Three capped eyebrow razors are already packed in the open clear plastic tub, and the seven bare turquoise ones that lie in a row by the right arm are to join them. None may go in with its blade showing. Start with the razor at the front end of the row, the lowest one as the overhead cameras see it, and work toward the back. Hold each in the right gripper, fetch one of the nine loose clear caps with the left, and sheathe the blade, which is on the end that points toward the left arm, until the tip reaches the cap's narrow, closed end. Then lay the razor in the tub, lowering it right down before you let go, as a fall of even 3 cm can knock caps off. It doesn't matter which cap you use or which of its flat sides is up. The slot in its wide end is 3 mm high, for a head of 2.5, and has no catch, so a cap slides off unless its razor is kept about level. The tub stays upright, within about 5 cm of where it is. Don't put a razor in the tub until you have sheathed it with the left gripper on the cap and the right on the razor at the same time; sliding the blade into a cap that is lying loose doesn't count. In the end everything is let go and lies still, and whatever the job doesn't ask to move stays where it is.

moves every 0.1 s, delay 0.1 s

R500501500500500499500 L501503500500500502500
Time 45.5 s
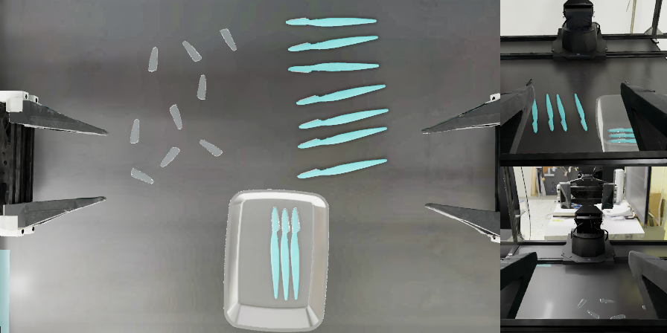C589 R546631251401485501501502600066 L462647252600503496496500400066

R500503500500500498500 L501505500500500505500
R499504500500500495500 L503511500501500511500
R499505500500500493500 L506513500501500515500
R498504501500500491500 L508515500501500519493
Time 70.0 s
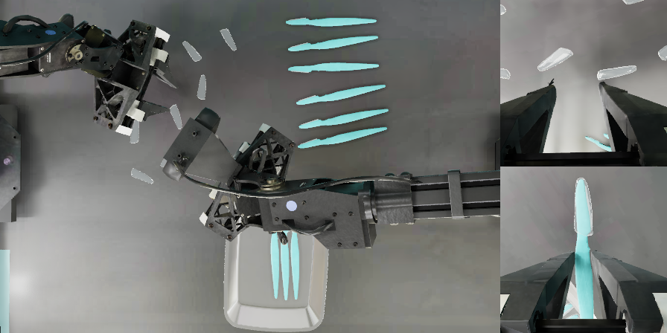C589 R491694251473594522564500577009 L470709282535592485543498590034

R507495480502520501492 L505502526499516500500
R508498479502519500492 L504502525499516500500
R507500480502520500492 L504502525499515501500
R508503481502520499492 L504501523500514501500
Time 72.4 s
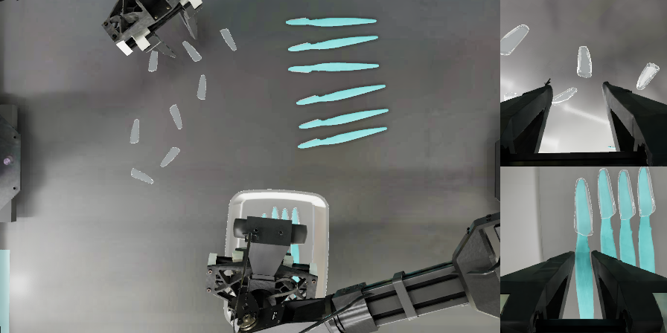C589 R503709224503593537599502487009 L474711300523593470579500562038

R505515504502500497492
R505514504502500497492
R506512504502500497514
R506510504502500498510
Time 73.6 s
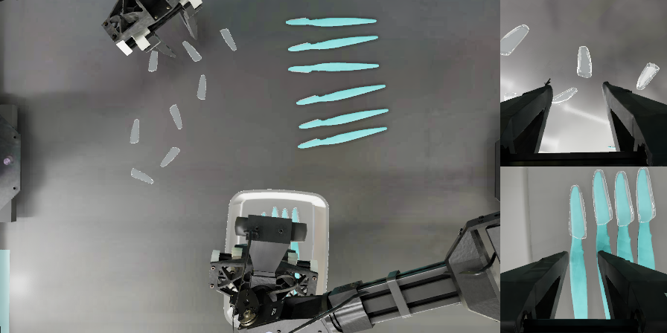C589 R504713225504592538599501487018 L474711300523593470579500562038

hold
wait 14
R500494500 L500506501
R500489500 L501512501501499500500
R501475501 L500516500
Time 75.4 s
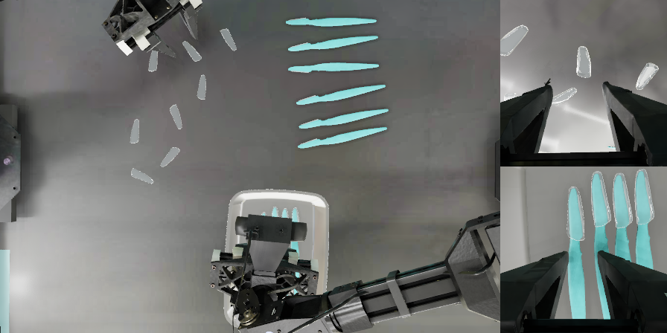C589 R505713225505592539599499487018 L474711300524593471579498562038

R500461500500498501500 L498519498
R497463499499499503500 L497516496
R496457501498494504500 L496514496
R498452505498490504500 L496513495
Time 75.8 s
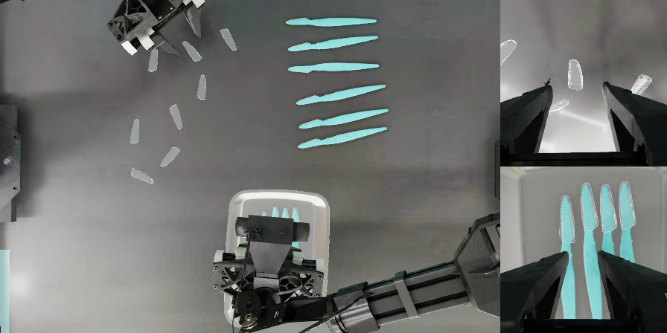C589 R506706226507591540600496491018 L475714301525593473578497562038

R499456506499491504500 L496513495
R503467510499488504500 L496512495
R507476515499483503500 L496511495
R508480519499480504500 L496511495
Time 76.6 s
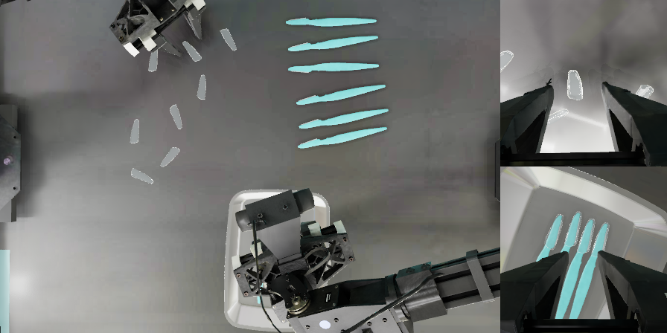C589 R511695234489592537593497536018 L475717301525593472578497562033

R509491520498479503500 L496508495498500502493
R509492520498480503500 L496506496499500502492
R509492520499480503500 L497504498499500501495
R509493520499480503500 L499502499499500500493
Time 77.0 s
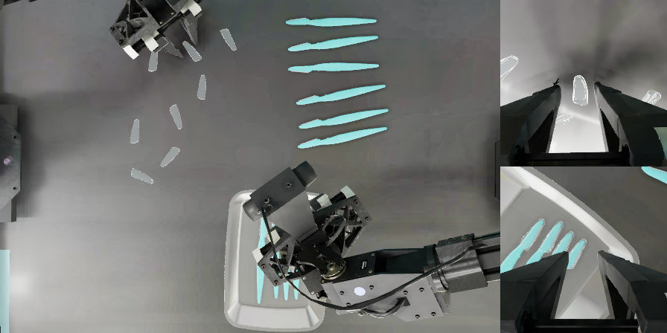C589 R514694240480593531580497561018 L474718300524593471578499562023

R508493519498479503500 L499502499500500500495
R509494520498480503505 L499502499500500500493
R509495520498480503505 L499501500500500500495
R509498519498480503500 L500501500500500500491
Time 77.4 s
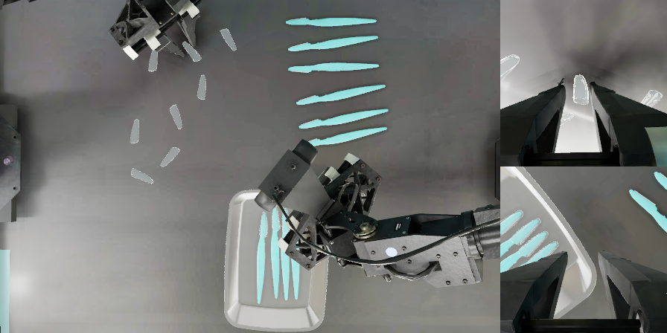C589 R518694246472593523559497581022 L474718300525592471578499563016

R509500518498480503500 L499501500500500500493
R509503518498481503500 L499500500500500500487
R509506518498481502500 L500500501500500500488
R509509518498481502500 L500495500500500500488
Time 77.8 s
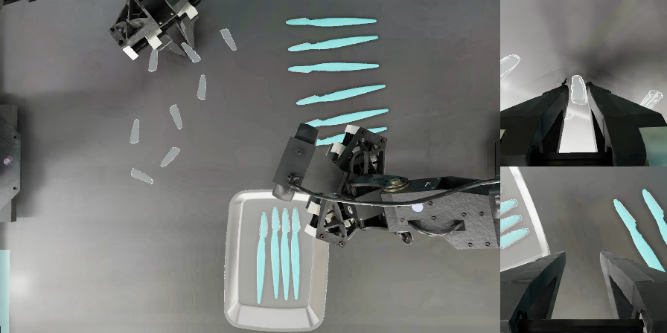C589 R522696252467593514534498594022 L474718300525592471578499563013

R509512518498481503500 L500489500
R509514518498483503500 L505484490500495501490
R508516517498484502500 L511478482501488500490
R506512514498488502500 L517480474501485499490
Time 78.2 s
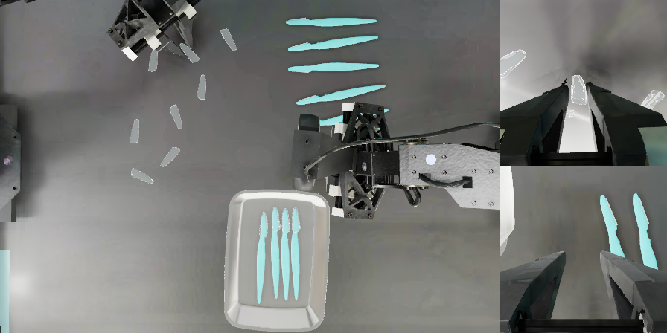C589 R526702257465593503506499600023 L474716298525593472573502568013

R504511511498491502500 L519485471501486498490
R503510508498494501500 L517490474501488498490
R501507506498498501500 L512492484501493498490
R501506505498498501500 L510492487501494498490
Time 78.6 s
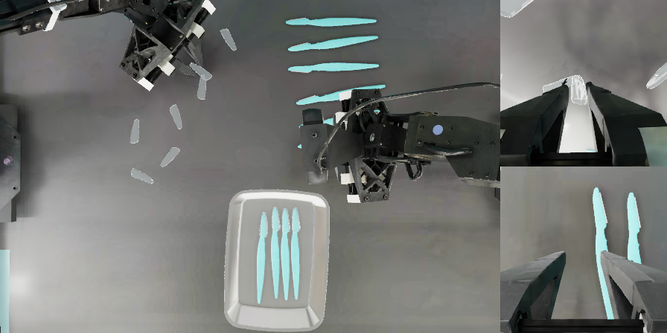C589 R528705259464593498495500600023 L480714290529593477563500578013

R501506505499498501500 L509492488500493499490
R501507506499498500500 L510492487500493498490
R501506505 L509492487500495498490
R500506505499499500500 L508492489501495498490
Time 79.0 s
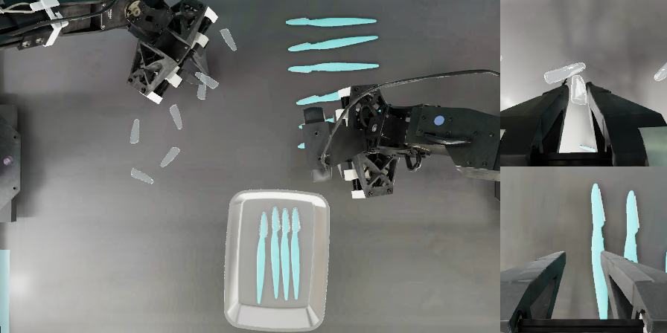C589 R529706260464593496489500599023 L482714287531593479556500583013

R500504504 L506492493501497499490
R500504504499500501500 L506493492500497499490
R501505505499500500500 L506493491500497499490
R501506506499499500500 L507493491500496498490
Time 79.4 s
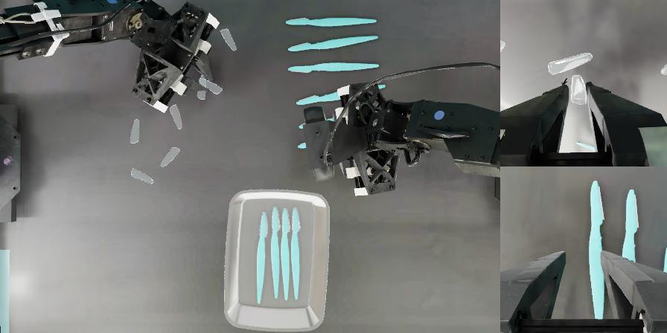C589 R529707261464593495486500599023 L483713285532593481551500586013

R501505505 L506493493
R500503503 L504493496
R499502502 L503493497
R499502502 L503493497
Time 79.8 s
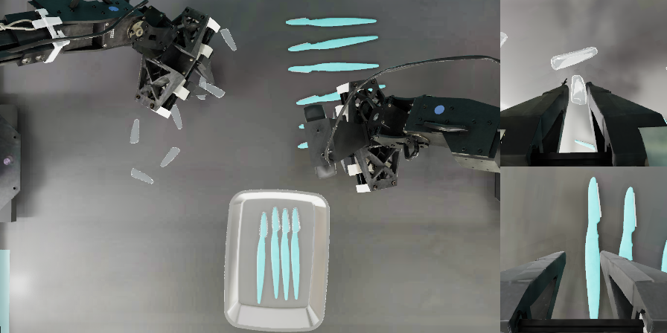C589 R530708261464593494484500599023 L483713284532593482550500586013

R499502502 L503493497
R499502502 L504493497
R499501502 L503495498
L501497499
L501498499
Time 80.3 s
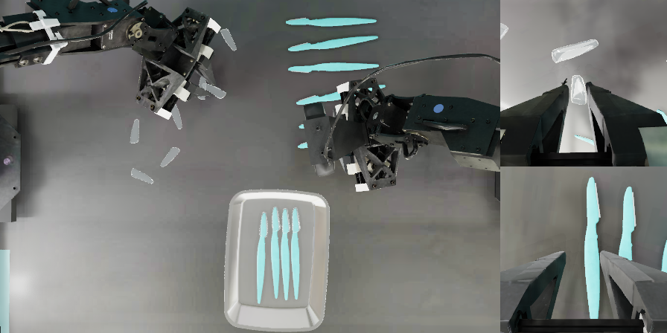C589 R530708262464593494485501599023 L484712283533593482550499587013

hold
hold
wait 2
R499506501 L503499497500498500490
R500513501 L505499494500495500490
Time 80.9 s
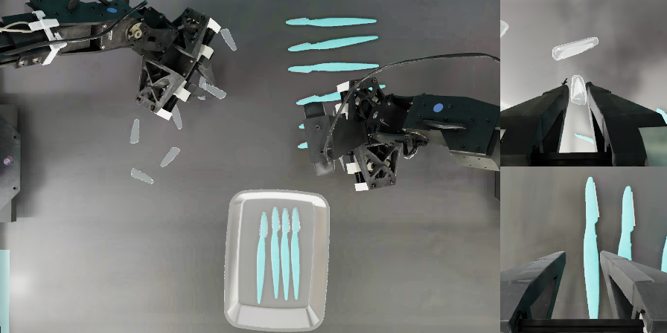C589 R530709262464593494486501599023 L484712283533592482549500587013

R500515501 L510499484501490500490
R501515500 L513499476501486500490
R502512499 L514500470501485500490
R502510499 L514500469501485500490
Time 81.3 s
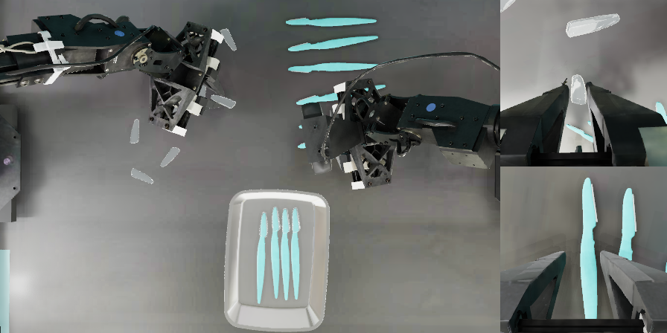C589 R529714262463593494486501599023 L489711276536592487533500594013

R502508499 L513500473501486500490
R502506499 L512501476501488500490
R502505499 L510501481501490500490
R502504499 L510500484502491500490
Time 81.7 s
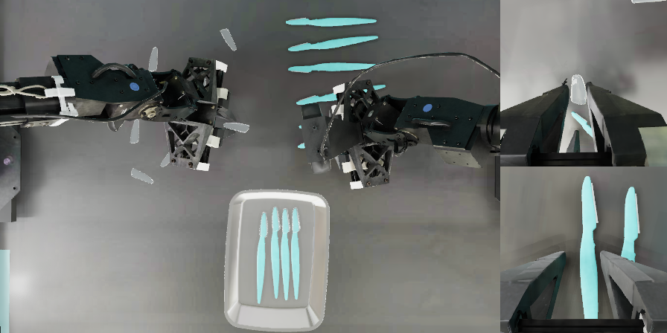C589 R529716262463593494486501599023 L493710267538592494515501599012

R502503499 L510499486502492500490
R503502499 L510500487502493500490
R503503499 L509501491501495500490
R503503499 L508502493501497500490
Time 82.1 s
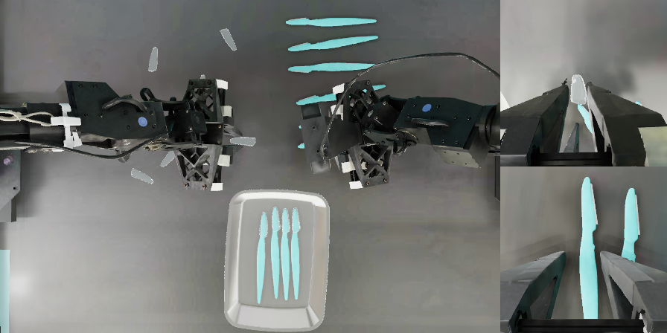C589 R529716262463593494486501599023 L496709262538592498505500600012

R503503499500500499495 L505503497
R503502499500500499495 L503504499
R503502498500500499493 L503505501
R503502498500499499495 L503505501
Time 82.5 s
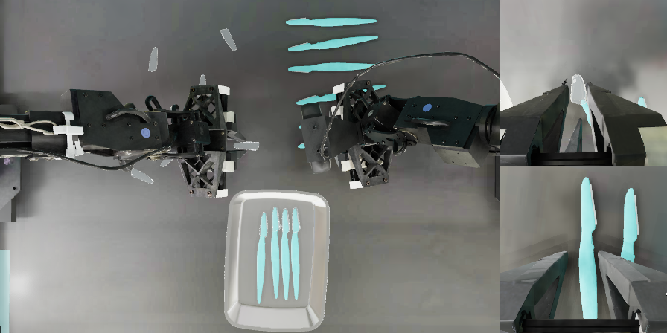C589 R529716263463593494486501599017 L497709261538592499503499600012

R503501499500500499491 L503505501
R503501499499500499492 L501504501
R503501499499500500488
R503501499500500499491
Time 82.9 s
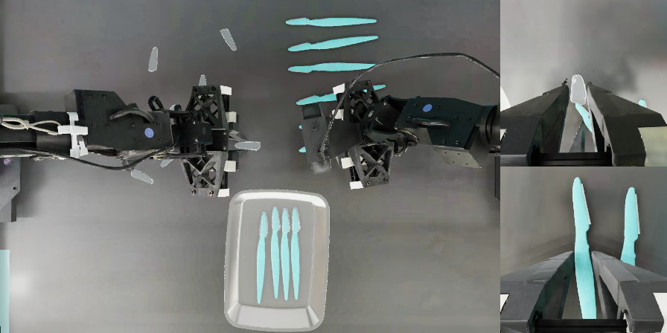C589 R529716262463593494486501599009 L497710261538592500503499600012

R501497499500500500492
R501494499500499500492
R501491499
R500488499
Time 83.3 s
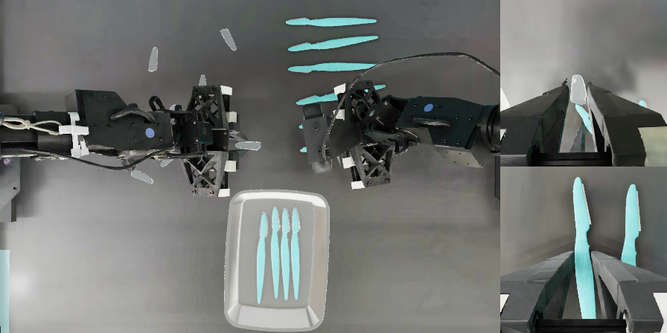C589 R530716262464593493485501599009 L497710261538592500503499600012

R498486500
R497484500
R495485501
R494485501
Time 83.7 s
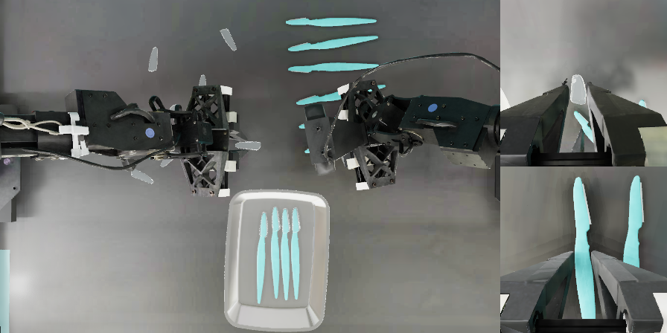C589 R531714262466594493485502599009 L497710261538592500503499600012

R493484501
R493486502500501503492
R492488501500501503492
R491489502501501503492
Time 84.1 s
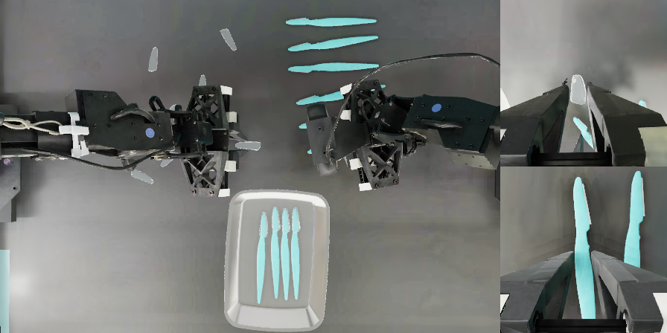C589 R532713262467594493485502599009 L497710261538592500503499600012

R490489502501501504492
R490488502501500504492
R489489501501500504492
R492492501500500503492
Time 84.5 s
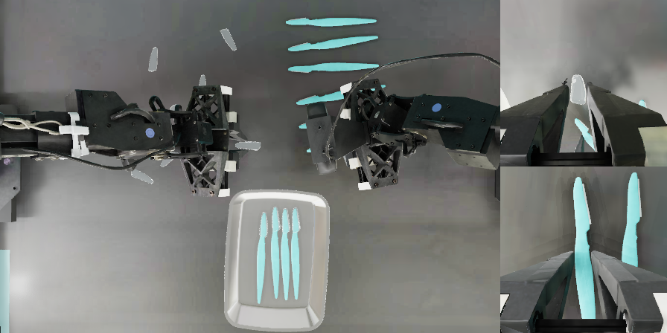C589 R531711262465594494486501599009 L497710261538592500503499600012

R495495500
R498497500
R499498500
hold
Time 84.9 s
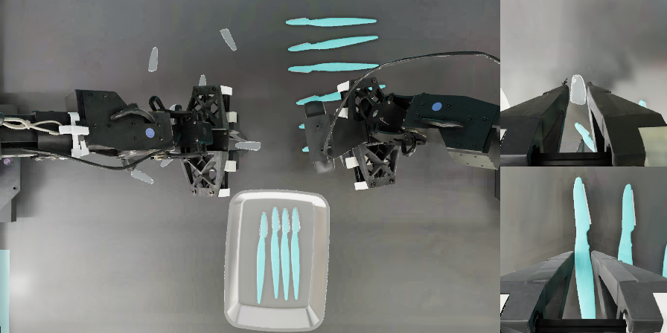C589 R530710262464593494486502599009 L497710261538592500503499600012

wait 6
R499500500500502500492
R496498499500504501492
R491496496500509502492
R487493494500512502492
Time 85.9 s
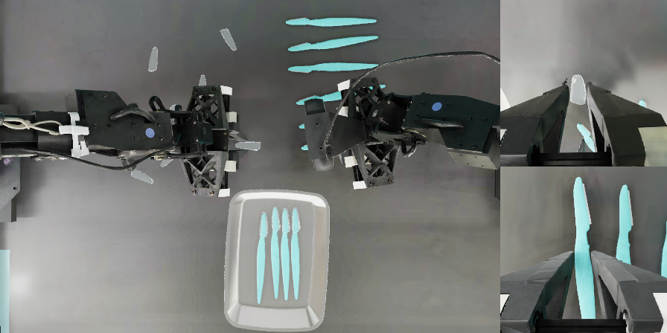C589 R529709263463593496493502600009 L497710261538592500503499600012

R482491491501514503492
R482491491502514503492
R487494493502508502492
R488497495502505502492
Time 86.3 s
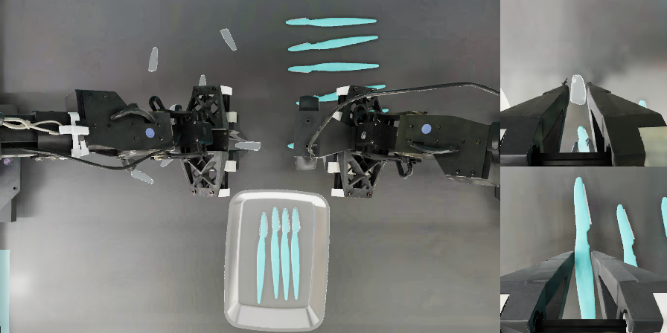C589 R523706260460592503510501599009 L497710261538592500503499600012

R487499497501505501492
R489501497501505500492
R491503496
R491504496500501500492
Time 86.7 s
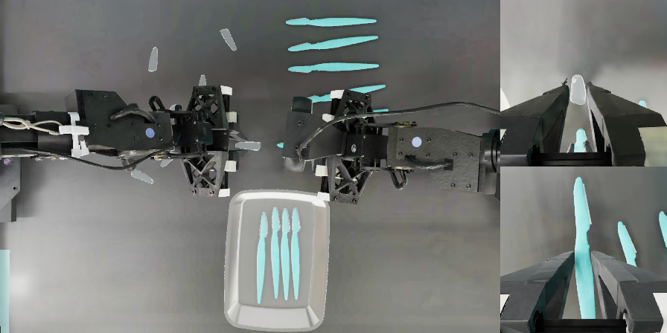C589 R520705260458591506517501599009 L497710261538592500503499600012

R491505497
R494505498
R494505498
R493506498
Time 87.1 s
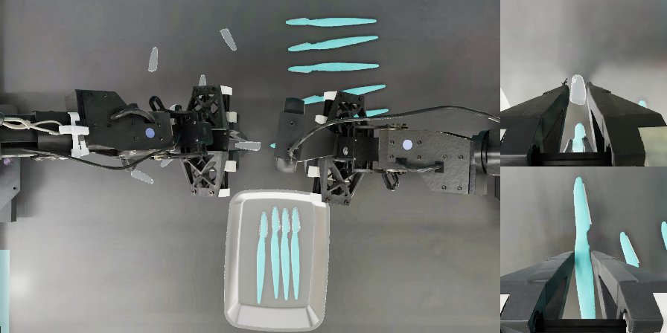C589 R518705260458591506517501598009 L497710261538592500503499600012

R494505498
R497505498
R498504497
R499504497
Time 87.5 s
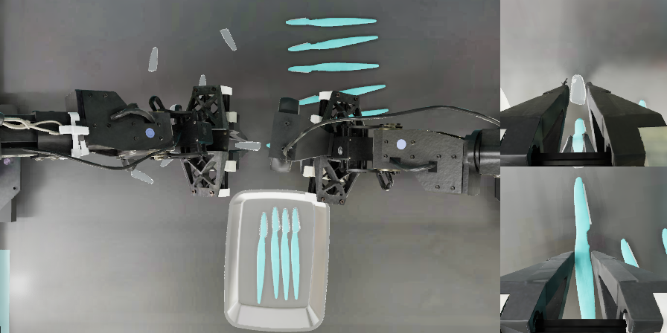C589 R516705260458591506517501598009 L497710261538592500503499600012

R499504497
R499504498
R499503499
hold
hold
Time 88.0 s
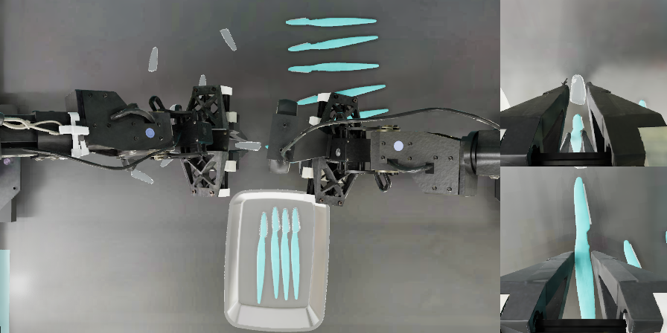C589 R516706260459591506517501598009 L497710261538592500503499600012

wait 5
R500501500
R500503500
R500504500
R500505500
R499503500
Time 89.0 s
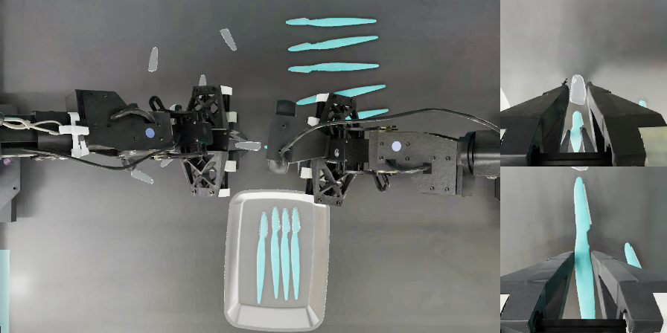C589 R515707260458591506517501599009 L497710261538592500503499600012

R498502500
R496501500
R496501501
R497501501
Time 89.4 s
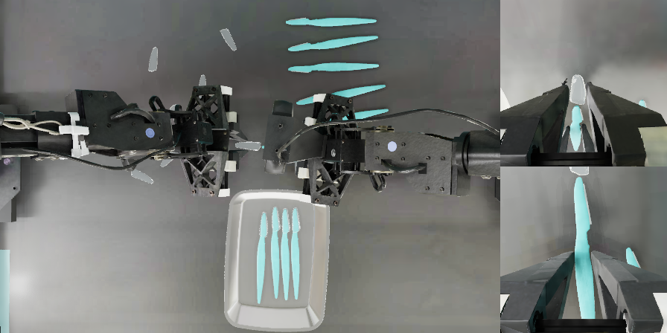C589 R514708260458591506517501599009 L497710261538592500503499600012

R497501501
R498501501
hold
hold
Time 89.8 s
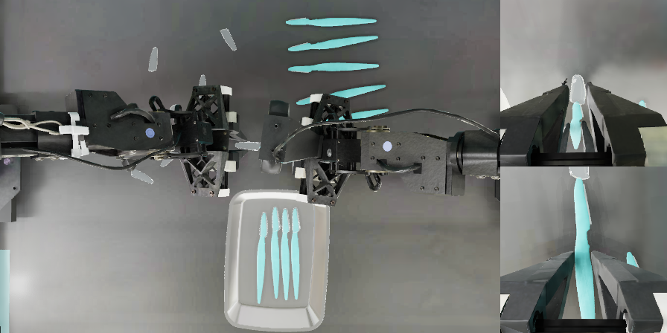C589 R514708260459591506517501599009 L497710261538593500503499600012

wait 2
R498499501500501499492
R496500502
R492499501500501497492
R489498500500501495492
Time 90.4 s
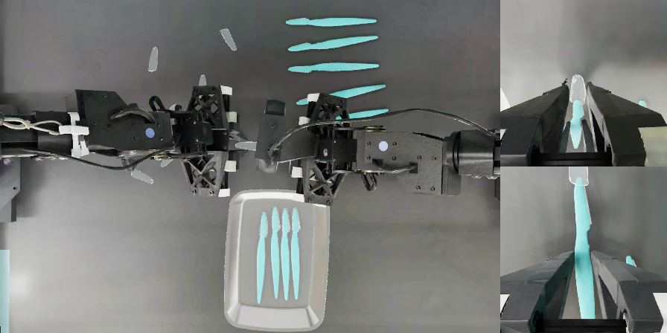C589 R512708260460591507518501598009 L497710261538592500503499600012

R488498500500500495492
R489499499499500496492
R491499499
R495500499
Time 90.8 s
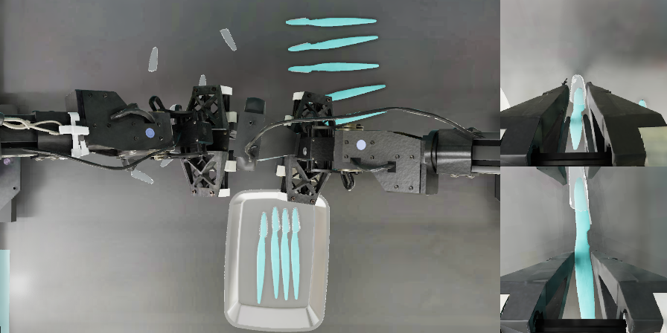C589 R508708260465593506519501598009 L497710261538593500503499600012

R495499499
R493499500
R491499500
R494499500
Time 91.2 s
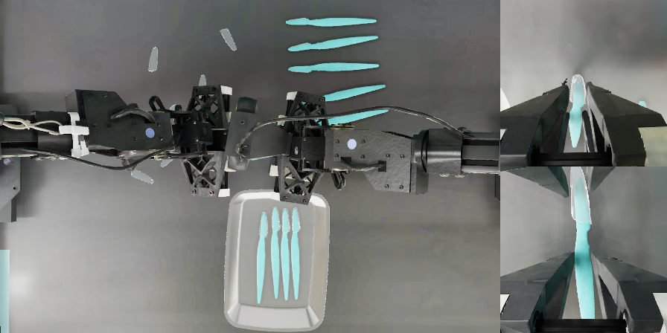C589 R505708261465594506519501598009 L497710261538592500503499600012

R496499500
R496499500
R497499500
hold
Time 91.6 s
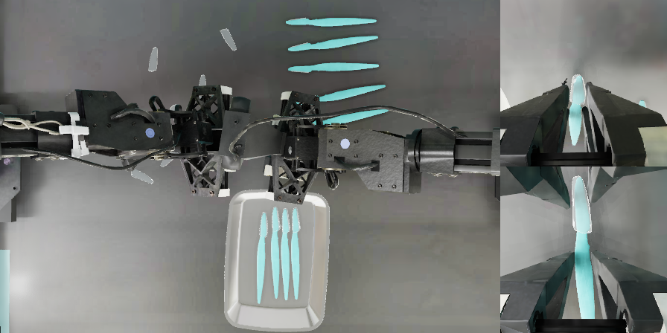C589 R504708261465594506519501598009 L497710261538593500503499600012

R499499499
R499499499
hold
L501499500500500500517
L501499500500500500517
L500500500500500500513
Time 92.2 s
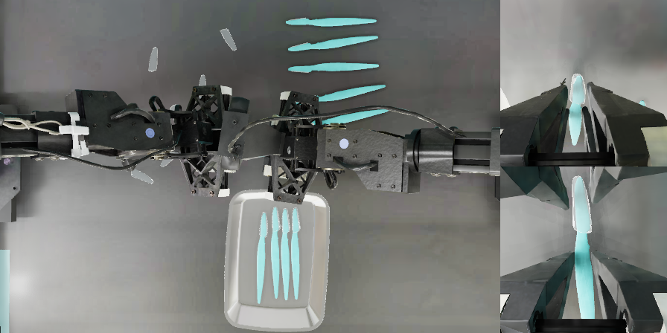C589 R504707261465593506519501598009 L497710261538593500503499600027

hold
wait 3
L496500500
L493499500
R503495501 L482497501
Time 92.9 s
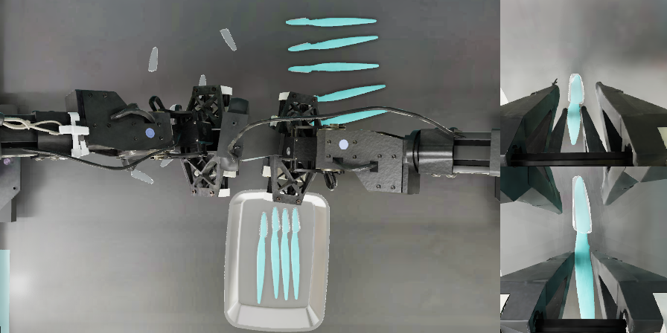C589 R504707260465593506519501598009 L497710261538593500503499600028

R504490500 L473494501
R503476496500504500492 L469494503500504499500
R501462493500509501492 L469495507500508499500
R498467494501507501492 L479496508500505500500
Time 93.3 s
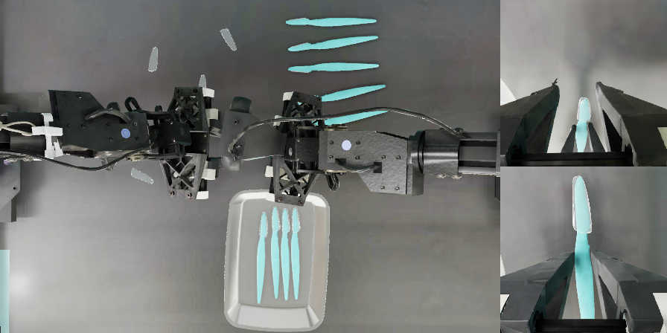C589 R505703260467594508524501597009 L488709261538592497511498599028

R495472490500511502492 L485499511499507500500
R493476486499517502492 L489501510500513501500
R492478482499521503492 L491501513499515501500
R493482480499521504492 L493501513499515501500
